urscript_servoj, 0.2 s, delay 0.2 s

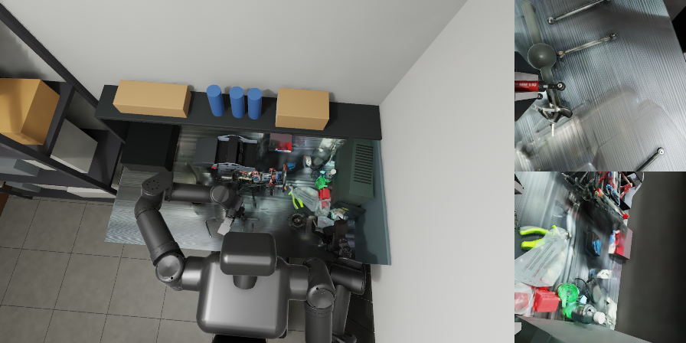R joints 53 -7 -41 -158 -23 49 31, 257 -326 222, 79 23 -57, 26 -97 -3, 107. L joints 102 141 68 -116 -36 -23 -67, 262 84 79, 0 0 -100, 34 94 0, 11. Camera 65 -19 1357, 32 1 -95, 8 -100 2
servoj([0.9221, -0.1298, -0.7114, -2.7639, -0.4046, 0.8528, 0.5472]) # right
rq_move(0) # right
servoj([1.7753, 2.4618, 1.1820, -2.0244, -0.6332, -0.4065, -1.1668]) # left
rq_move(229) # left

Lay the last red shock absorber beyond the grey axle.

servoj([1.8168, 2.5962, 1.2324, -1.8746, -0.5501, -0.2806, -1.1934]) # left
rq_move(255) # left
